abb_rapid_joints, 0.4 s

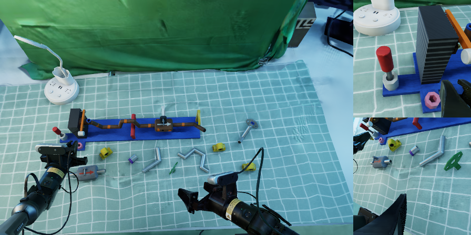R joints 52 48 -24 1 16 45, 166 -97 163, 49 62 -61, 25 -77 -59, 100. L joints 9 79 -19 31 -32 -20, 341 309 92, 86 -9 -49, -10 -99 0, 11. Camera 48 -27 902, 43 -3 -90, -3 -100 2
T_ROB_R: MoveAbsJ [52.4,47.5,-23.5,0.7,16.3,44.9], vmax, fine, tool0;
T_ROB_R: g_MoveTo 99.8;
T_ROB_L: MoveAbsJ [9.1,79.3,-19.5,31.4,-31.9,-19.9], vmax, fine, tool0;
T_ROB_L: g_MoveTo 10.6;

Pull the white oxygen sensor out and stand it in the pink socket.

T_ROB_L: MoveAbsJ [9.0,87.0,-20.8,25.6,-37.9,-13.3], vmax, fine, tool0;
T_ROB_L: g_MoveTo 0.0;
